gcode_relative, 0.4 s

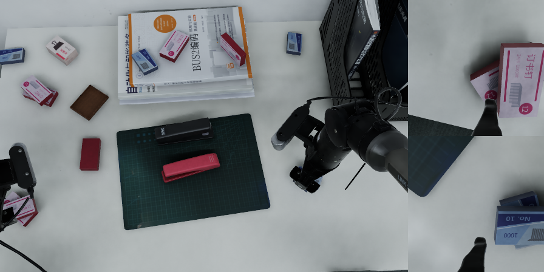R 246 -235 74, 1 0 -100, 74 -67 1, 80. L 189 351 74, -2 -1 -100, -93 -36 2, 60. Camera -3 -10 854, 38 -2 -93, -3 -100 0

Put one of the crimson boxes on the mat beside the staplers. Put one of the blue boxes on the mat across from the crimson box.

T1 G91 G1 X0.1 Y-0.3 Z-25.0 A0.0 B0.0 C0.0 S80.4
T2 G91 G1 X0.2 Y-0.4 Z-27.8 A0.0 B0.0 C0.0 S60.6
